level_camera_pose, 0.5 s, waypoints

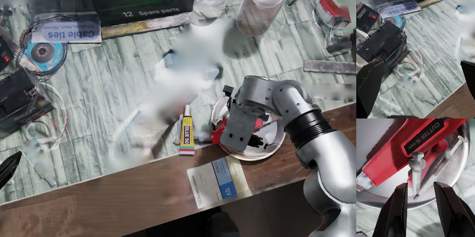R 138 673 175, 2 99 11, -93 -2 36, 26. L -287 523 69, 30 59 74, 94 -5 -35, 82. Camera 713, 1 98 22, 100 -1 0
R534668294502599511407498536026 L428631267530559574594495465082

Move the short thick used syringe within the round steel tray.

R535670293503599511406499535000
